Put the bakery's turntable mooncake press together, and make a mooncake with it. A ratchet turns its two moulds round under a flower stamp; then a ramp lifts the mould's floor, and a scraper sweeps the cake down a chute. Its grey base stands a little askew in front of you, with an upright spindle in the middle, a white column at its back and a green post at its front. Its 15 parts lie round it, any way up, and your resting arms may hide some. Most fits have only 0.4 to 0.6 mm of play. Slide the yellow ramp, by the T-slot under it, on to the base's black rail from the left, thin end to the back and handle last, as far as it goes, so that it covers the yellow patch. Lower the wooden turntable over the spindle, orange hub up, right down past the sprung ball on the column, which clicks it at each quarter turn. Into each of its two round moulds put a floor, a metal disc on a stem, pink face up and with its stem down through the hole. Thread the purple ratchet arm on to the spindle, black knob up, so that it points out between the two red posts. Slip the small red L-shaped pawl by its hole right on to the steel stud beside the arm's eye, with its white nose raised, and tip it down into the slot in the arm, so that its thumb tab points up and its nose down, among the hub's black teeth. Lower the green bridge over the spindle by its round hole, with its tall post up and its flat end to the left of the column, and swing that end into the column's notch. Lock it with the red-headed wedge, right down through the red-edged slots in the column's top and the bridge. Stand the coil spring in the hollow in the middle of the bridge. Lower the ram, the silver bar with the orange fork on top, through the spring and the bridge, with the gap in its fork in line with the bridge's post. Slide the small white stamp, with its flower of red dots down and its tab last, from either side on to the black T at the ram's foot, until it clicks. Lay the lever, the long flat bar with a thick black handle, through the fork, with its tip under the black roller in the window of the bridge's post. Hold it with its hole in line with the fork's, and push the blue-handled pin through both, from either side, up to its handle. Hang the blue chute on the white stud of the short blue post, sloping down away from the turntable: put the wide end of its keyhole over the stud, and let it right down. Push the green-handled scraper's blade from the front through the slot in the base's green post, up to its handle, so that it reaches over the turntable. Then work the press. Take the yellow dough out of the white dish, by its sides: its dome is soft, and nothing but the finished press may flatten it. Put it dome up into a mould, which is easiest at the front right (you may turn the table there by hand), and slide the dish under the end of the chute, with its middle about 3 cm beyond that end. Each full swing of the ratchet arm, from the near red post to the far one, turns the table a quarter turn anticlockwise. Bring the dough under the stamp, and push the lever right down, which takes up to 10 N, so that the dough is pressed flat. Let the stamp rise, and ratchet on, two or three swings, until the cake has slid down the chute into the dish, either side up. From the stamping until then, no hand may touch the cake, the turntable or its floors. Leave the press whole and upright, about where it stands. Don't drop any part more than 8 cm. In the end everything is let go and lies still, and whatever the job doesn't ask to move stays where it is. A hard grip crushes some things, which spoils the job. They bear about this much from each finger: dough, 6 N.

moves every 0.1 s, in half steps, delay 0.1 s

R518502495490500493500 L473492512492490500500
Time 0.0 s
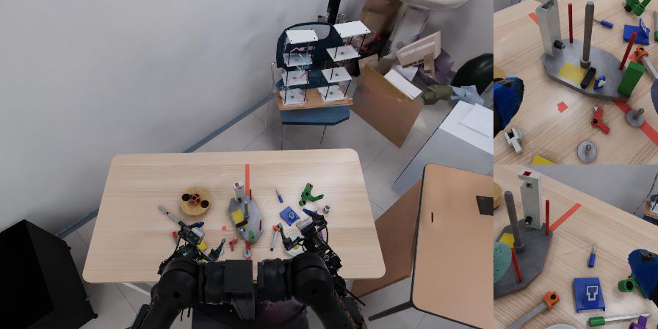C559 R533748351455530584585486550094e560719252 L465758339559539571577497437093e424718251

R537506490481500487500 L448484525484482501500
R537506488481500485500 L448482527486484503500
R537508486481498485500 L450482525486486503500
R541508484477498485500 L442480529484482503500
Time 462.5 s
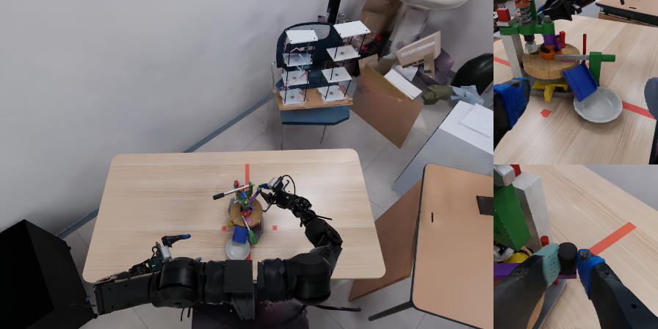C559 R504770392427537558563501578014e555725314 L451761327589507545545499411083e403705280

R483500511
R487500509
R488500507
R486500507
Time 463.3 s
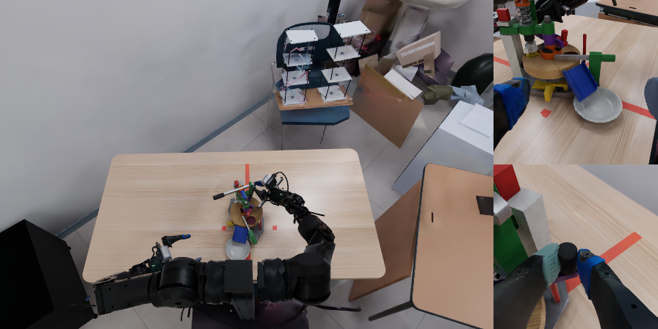C559 R499770395427537558562501578014e550725317 L451761327589507545545499411083e403705280

hold
hold
L510490527498486502488
L523480553496474502488
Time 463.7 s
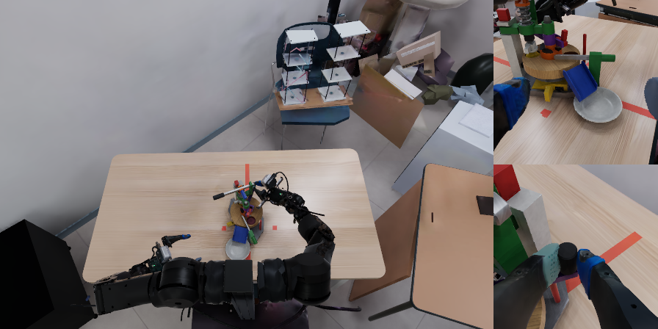C559 R499770395427537558562501578014e550725317 L451762328588508547547499412081e403705280

L522476541500482500493
L524478539500480502487
L525478554496472504488
L524476541500482500494
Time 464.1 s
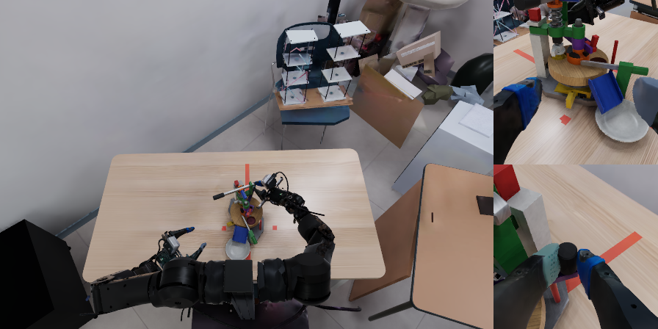C559 R499770395427537557562501578014e550725317 L455759338578512562563498422063e402703280

L522476541500480500486
L523478557498470504487
L524474543500480500493
L526472544500480498487
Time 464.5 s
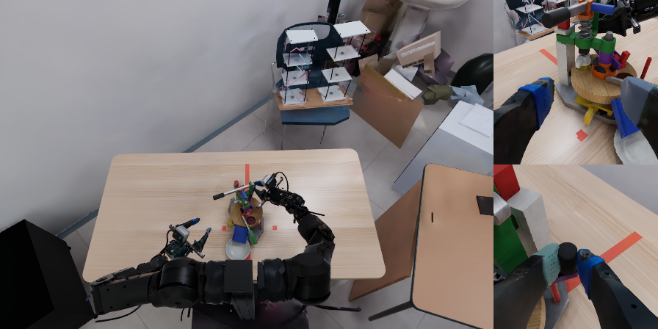C559 R499770395427537557562501578014e550725318 L459755347566515574575497434048e402704280

L525474558498472502487
L524472543502480498494
L521472545502478498487
L523476557498472502487
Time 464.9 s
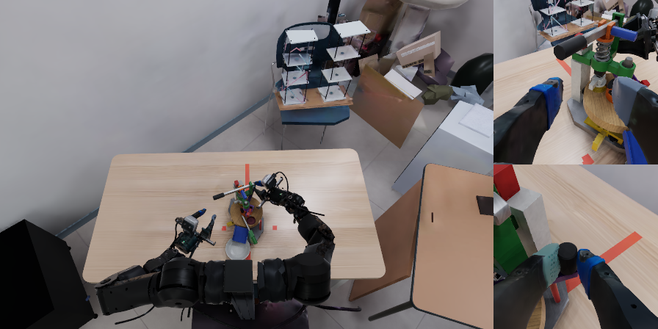C559 R499770395427537557562501578014e550725318 L463752357553517583585498447033e404709281

L523472545500480498493
L520474539500482500487
L516480539500480502487
L520476535502484498493e533546510
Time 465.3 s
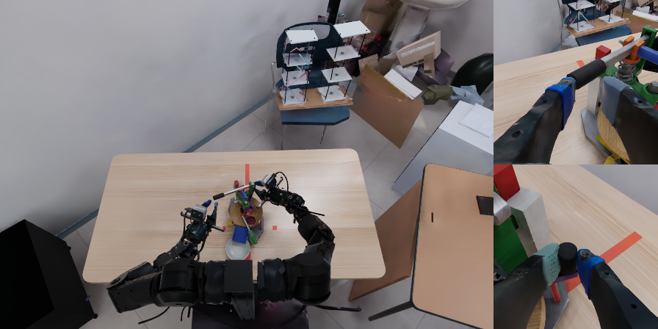C559 R499770395427538557562501578014e550725318 L466749366538520590592498462015e409717283

L516486527500486500500e532540506
L507488518500490500500
L505494516500492500500
L505498516500492500500
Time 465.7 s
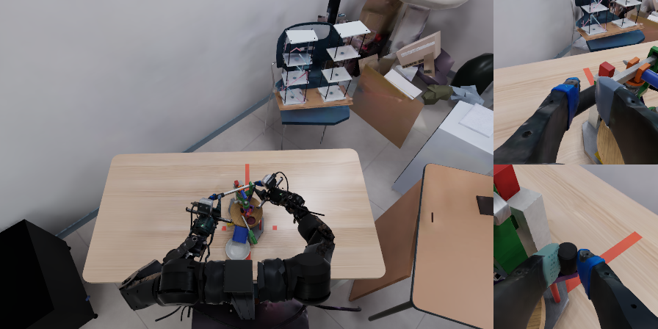C559 R499770395427538557562501578014e550725318 L469747371530520593595497470011e414724285

L509502515500494500500
L505506514500494502500e528528496
L505506514500492502500e533530492
L501506514498490500500
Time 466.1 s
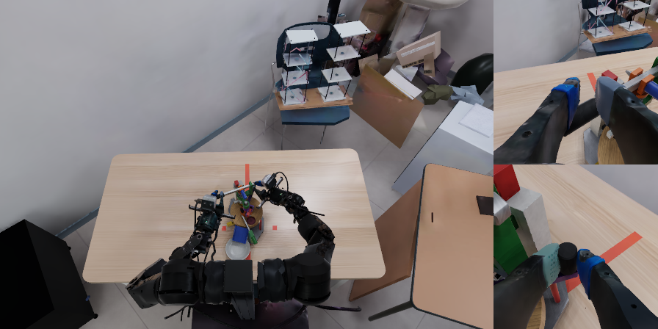C559 R499770395427538557562501578014e550725318 L470746374526520595597498474011e418728286

L501504510498494500500
L500500506
Le508508492
Le508506492
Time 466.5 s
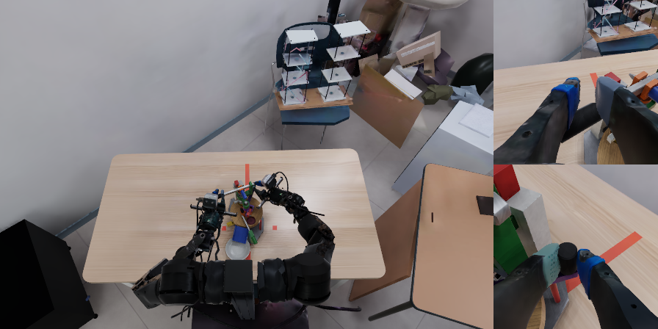C559 R499770395427538557562501578014e550725318 L471747375523521595597498477011e421730286

hold
hold
hold
L496520498
L492540496500498498500
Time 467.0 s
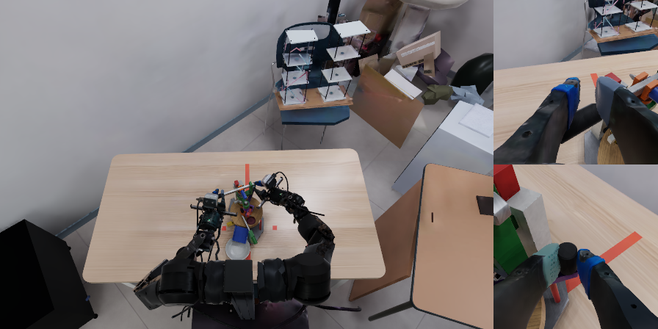C559 R499770395427538557562501578014e550725318 L470747375522520595597498477011e422731285

L494556494
L498554494e527518478
L498538496e523514481
L498530498
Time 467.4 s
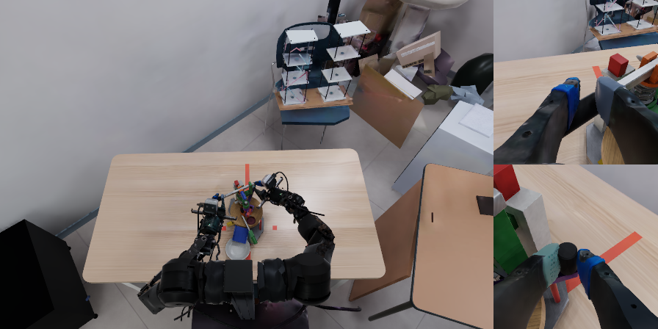C559 R499770395427538557562501578014e550725318 L470755375522519596597498478011e425733282

L498534498
L498538496494500502500
L498534498494500502500
L500534498492498502500
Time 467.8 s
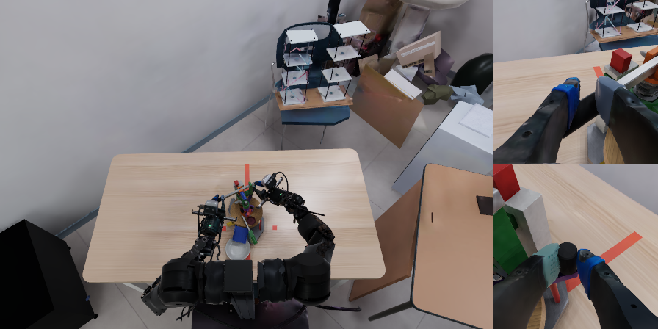C559 R499770395427538557562501578014e550725318 L470758375522517596597498478011e427734282

L500532498494498502500
L502530496
L502532496492500502500
L502534496492500502500
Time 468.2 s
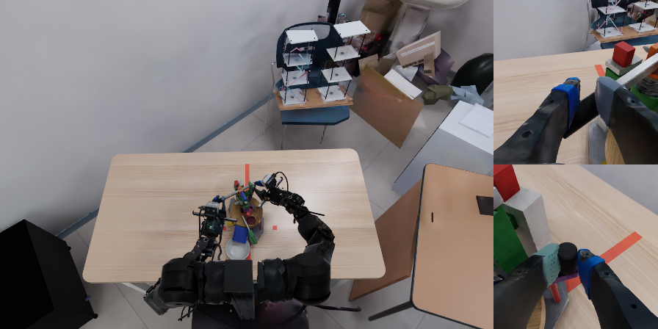C559 R499770395427538557562501578014e550725318 L470761376521516596598498479011e428735282

L500530496492500502500e510506493
L500528494490502501500
L498528492488500499500
L498528492488500501500
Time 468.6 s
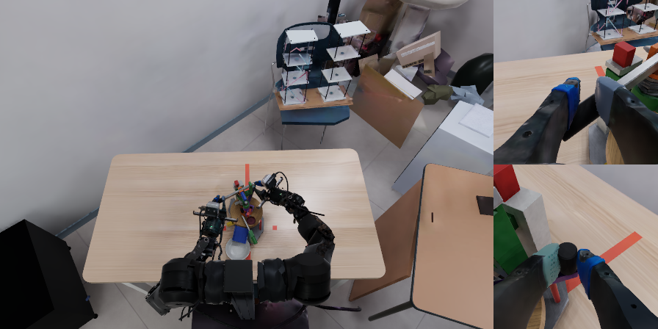C559 R499770395427538557562501578014e550725318 L470761376521515597598499478011e429736281

L498528492488500501500
L498528492488500501500
L498528492488500501500
L498528492488500501500
L494492492488500501500
L492458492490498501500
L496438496
L502434502
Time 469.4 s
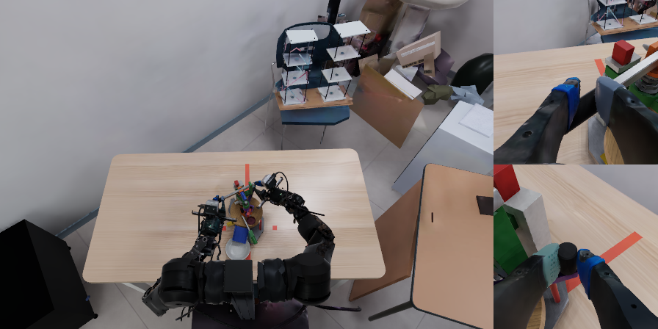C559 R499770395427538557562501578014e550725318 L470758375521521595598498479011e427735281

L506440502
L506438504e504502500
L504460502e508504496
L500482502
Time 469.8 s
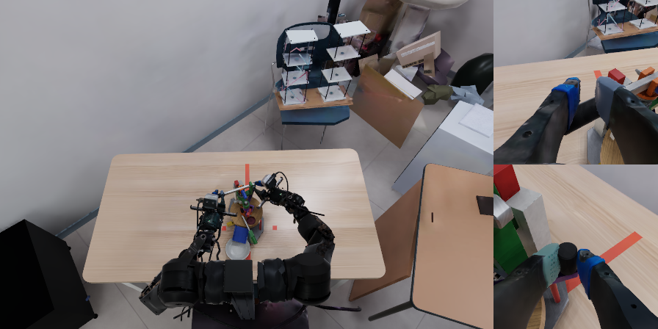C559 R499770395427538557562501578014e550725318 L470747375520521596598498479011e426734282

hold
hold
hold
L490508473502516498500
L479516447502530498500
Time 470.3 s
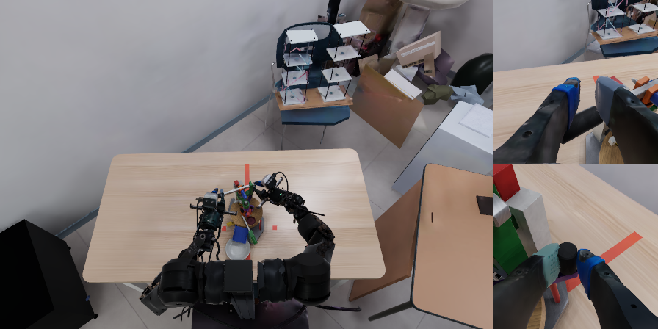C559 R499770395427538557562501578014e550725318 L470746375523519595597497477011e425733281

L476518461500518502500
L480514461502518500515
L477514445504528496515
L476518459502520502508
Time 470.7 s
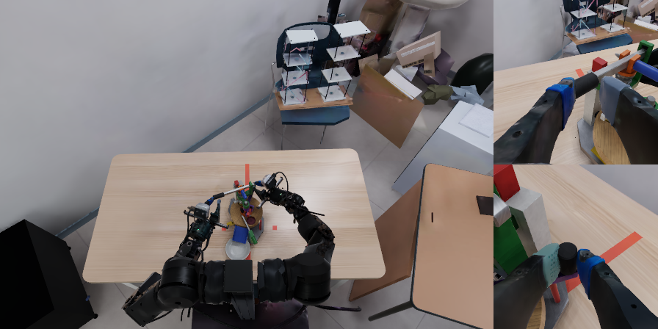C559 R499770395427538557562501578014e550725318 L467748365540516590592496460021e417725274

L476522461500520502513
L475520446504528498512
L474522462500518502507
L476522461500518500513
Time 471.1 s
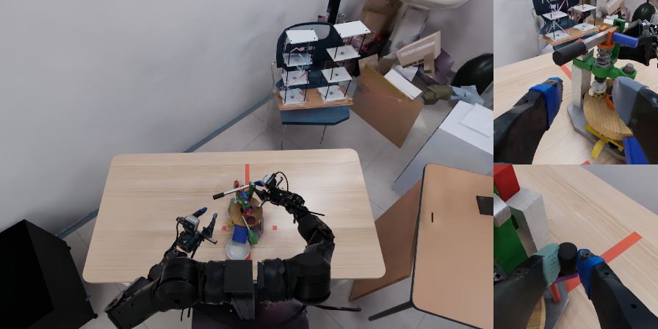C559 R499770395427538558562501578014e550725318 L463752356555514582584497445036e410716270

L475518446504528496512
L476524461500520502506
L476522461500520502513
L477518445504530498512
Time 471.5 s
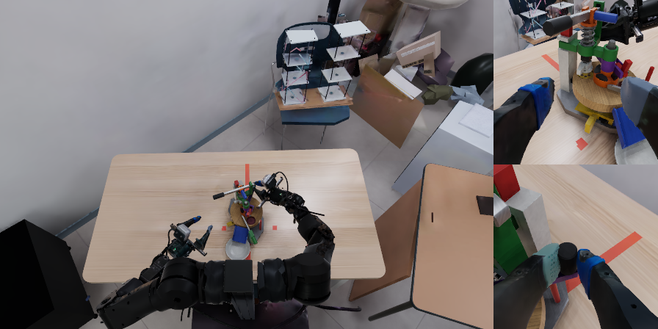C559 R499770395427538558562501578014e550725318 L459754347567511573574497433051e407711270

L476522461498518502506
L480522463498516502512
L483516455502522500512
L478522459500520502507
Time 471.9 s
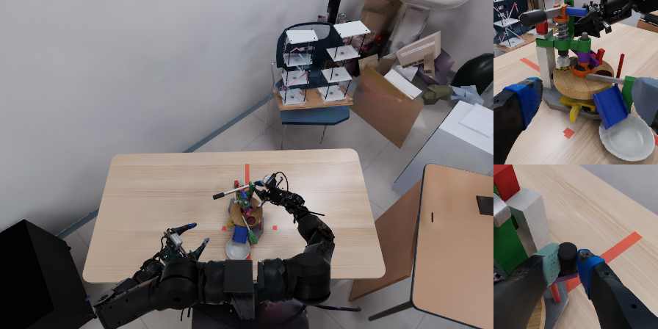C559 R499770395427538558562501578014e550725318 L456757338578509562562498422068e406708271

L485512479500512500500
L489510483500510500512
L491508479500512500512
L489510479500510500506
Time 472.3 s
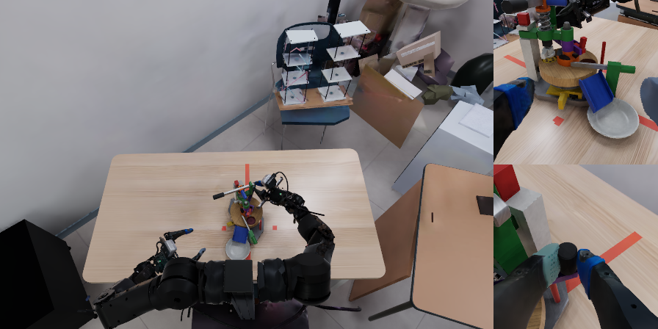C559 R499770395427538558562501578014e550725318 L453759333584508554554498416080e405708272

L491508483500508500500
L493506486500508500500
L495506486500508500500
L493506486500506500500
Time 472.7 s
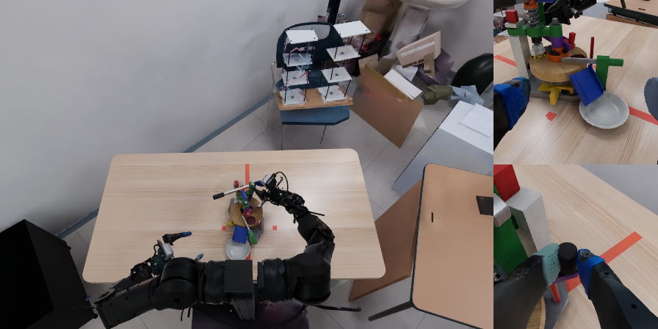C559 R499770395427538558562501578014e550725318 L452761329587508548549499413083e405709273

L493506486500506500500
L497504490
L498502496
Le497498510
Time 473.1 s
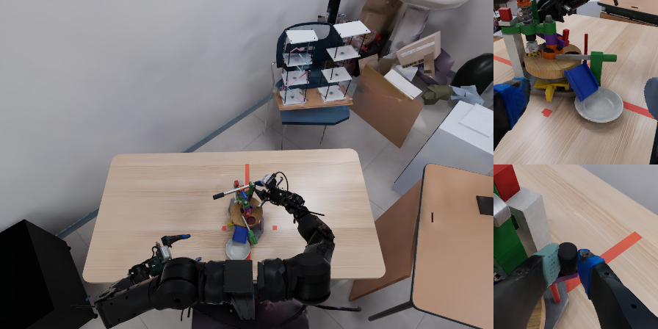C559 R499770395427538558562501578014e550725318 L451761327588508546546499411083e405709273

hold
hold
hold
hold
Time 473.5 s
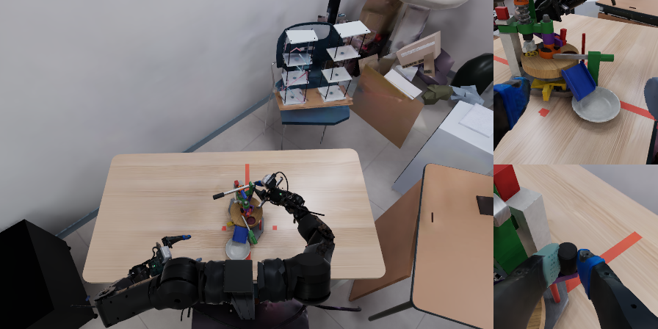C559 R499770395427538558562501578014e550725318 L451762327589508545545498411083e405708274

L512492527500490500486
L523482553498478502486
L529474552498480502493
L529474550498480502485
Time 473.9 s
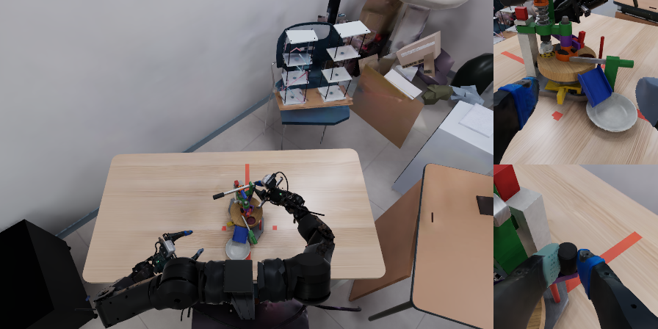C559 R499770395427538558562501578014e550725318 L453760334583510554555498416070e405708274

L531474558498476502485
L529474550498480500492
L531472550498480500484
L533472558498476502485
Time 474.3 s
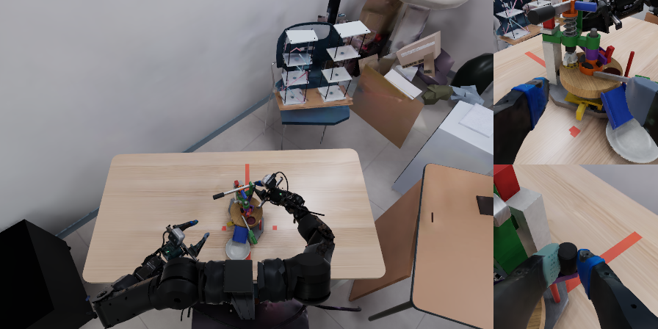C559 R499770395427538558562501578014e550725318 L457757345573515567568497426052e405708273

L531470554500478500492
L531470554500478498485
L531470560500474500485
L531470552500478500492
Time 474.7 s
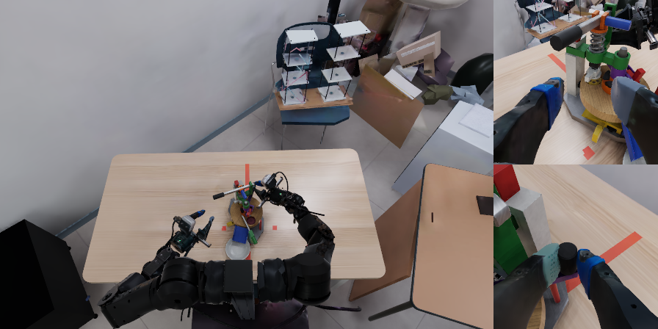C559 R499770395427538558562501578014e550725318 L462753356560518578580498440031e408713273

L529472546498482498484
L528478544498482498485
L526478540500484498493
L524484531498488500500
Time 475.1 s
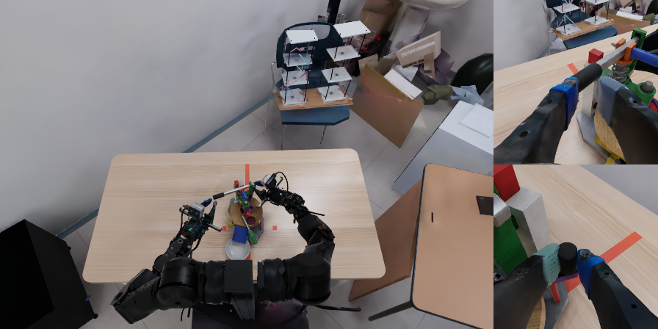C559 R499770395427538558562501578014e550725318 L466748367547519586588498453013e413721276

L517488519500492500500
L515492515500494498494
L513502515498494500494
L513502515498494500500
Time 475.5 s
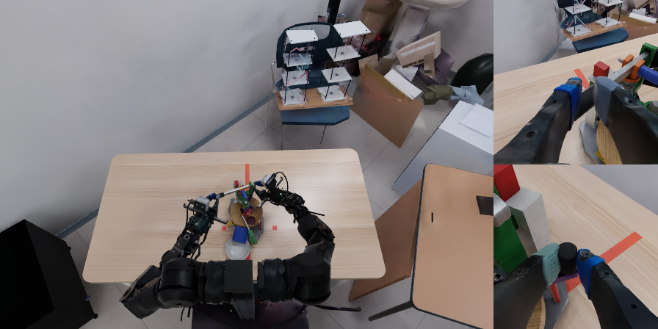C559 R499770395427538558562501578014e550725318 L468746371541520589591498459006e416726279

L511504513
L511504513500496500500
L509504513500494500500
L511504511498494500500
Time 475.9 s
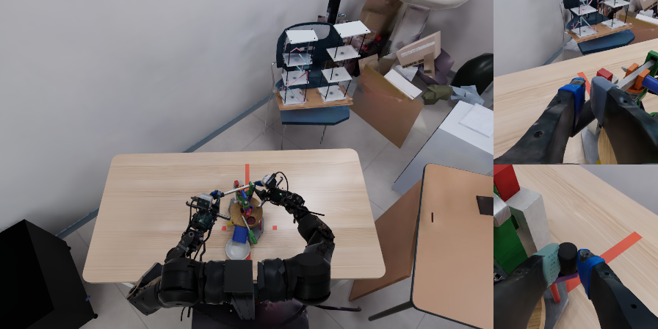C559 R499770395427538558562501578014e550725318 L470747374537520591593498462003e419729281

L508504506
L506502502
L504502500
L506500498
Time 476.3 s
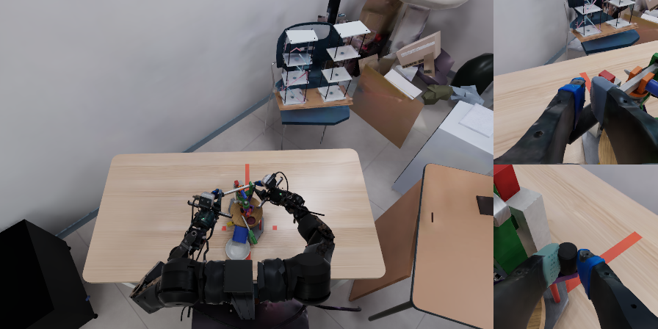C559 R499770395427538558562501578014e550725318 L470747375535520591594498465003e420730282

L506500498
L506502498
hold
hold
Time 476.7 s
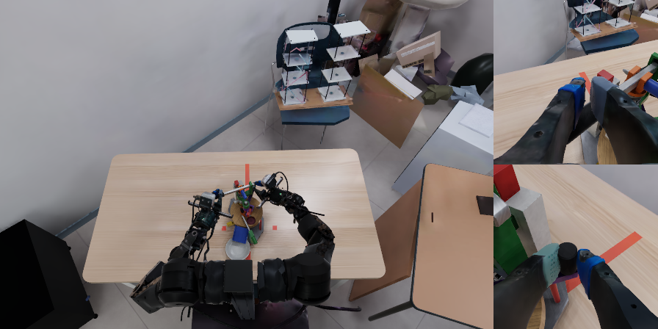C559 R499770395427538558562501578014e550725318 L471747375535521591593498464003e421730283

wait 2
L498520498
L496540494
L494556494
L496556494
